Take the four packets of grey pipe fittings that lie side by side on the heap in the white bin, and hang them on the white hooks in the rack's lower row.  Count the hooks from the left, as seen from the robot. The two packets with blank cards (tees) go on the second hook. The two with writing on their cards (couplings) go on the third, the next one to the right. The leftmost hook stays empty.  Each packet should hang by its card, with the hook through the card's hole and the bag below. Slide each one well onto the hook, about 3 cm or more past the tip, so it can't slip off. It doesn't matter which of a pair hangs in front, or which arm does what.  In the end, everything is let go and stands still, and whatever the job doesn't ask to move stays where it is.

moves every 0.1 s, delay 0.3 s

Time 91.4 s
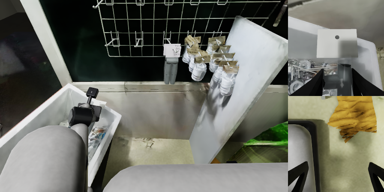C545 R592687286508599514600491502089e580600211 L439640366502575567598513483039e458609253

L540467518515501494490
L540467518515501494490
L540466518515501494490
L523480510508501496490
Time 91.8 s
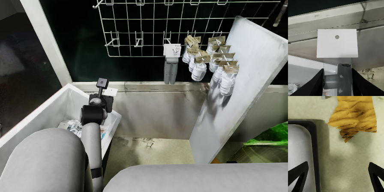C545 R592687286508599514600491502089e580600211 L456627374509559580598509483039e467611253

L507494503
L498500500
L498501499
hold
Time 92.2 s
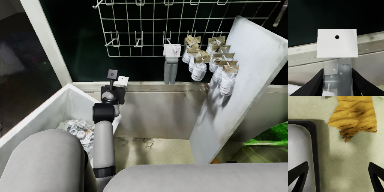C545 R592687286508599514600491502089e580600211 L469617379514545588598506481039e474612254

hold
hold
hold
hold
hold
